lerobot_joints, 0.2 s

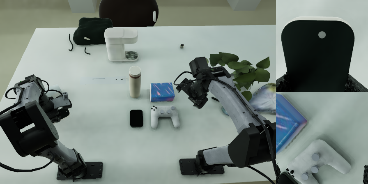R joints 9 81 72 -67 -1 55, 284 -230 159, 24 5 -97, -70 -69 -20, 93. L joints 30 94 68 -65 0 90, 243 420 76, -2 -1 -100, -87 -48 3, 59. Camera -118 35 826, 55 -3 -83, -4 -100 2
{"right_j1.pos": 9.3, "right_j2.pos": 80.9, "right_j3.pos": 72.2, "right_j4.pos": -67.1, "right_j5.pos": -0.7, "right_j6.pos": 55.0, "right_grip.pos": 99, "left_j1.pos": 29.6, "left_j2.pos": 94.4, "left_j3.pos": 67.9, "left_j4.pos": -64.7, "left_j5.pos": 0.0, "left_j6.pos": 90.0, "left_grip.pos": 62}

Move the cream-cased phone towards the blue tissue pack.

{"right_j1.pos": 9.3, "right_j2.pos": 80.9, "right_j3.pos": 72.2, "right_j4.pos": -67.1, "right_j5.pos": -0.7, "right_j6.pos": 55.0, "right_grip.pos": 100, "left_j1.pos": 23.1, "left_j2.pos": 89.7, "left_j3.pos": 65.6, "left_j4.pos": -65.2, "left_j5.pos": 0.1, "left_j6.pos": 79.6, "left_grip.pos": 20}
